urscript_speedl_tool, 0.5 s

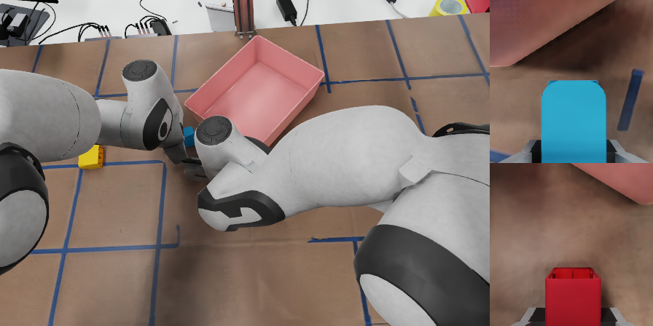R -89 781 296, -1 100 0, 99 1 -16, 30. L -230 761 428, 2 100 0, 30 -1 -95, 30. Camera 804, -5 91 42, 100 6 0

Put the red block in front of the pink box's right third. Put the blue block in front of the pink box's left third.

speedl(in_tool([0.001, -0.001, 0.000, 0.00, 0.00, 0.00]), a=5) # right
rq_move(255) # right
speedl(in_tool([0.000, 0.001, 0.000, 0.00, 0.00, 0.00]), a=5) # left
rq_move(255) # left
